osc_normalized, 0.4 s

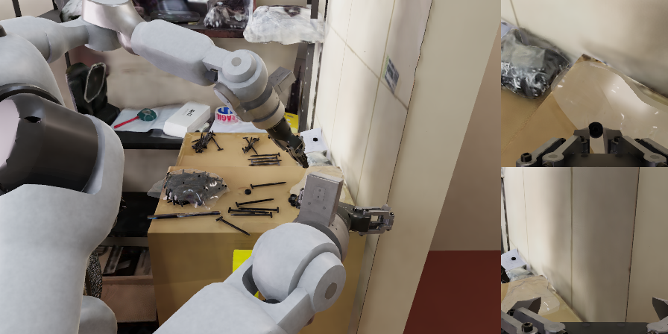R 425 -334 198, 93 28 -24, 28 -96 -1, 102. L 603 -96 100, 58 -13 -80, -21 -98 1, 14. Camera -141 -630 595, 63 60 -49, 69 -72 1

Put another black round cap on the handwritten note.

[0.000, 0.000, 0.000, 0.000, 0.000, 0.000, -1.00, 0.295, 0.203, -0.033, -0.004, -0.060, -0.034, 1.00]
